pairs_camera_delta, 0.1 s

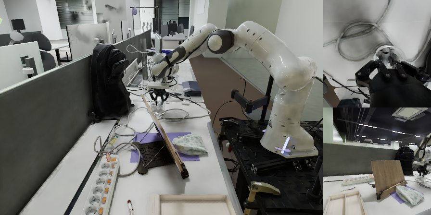R -16 -20 1406, -1 92 39, -99 -7 15, 35. Camera 604, 0 -92 -40

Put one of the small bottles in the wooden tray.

position x=+0 y=+1 z=+0 grip=-4
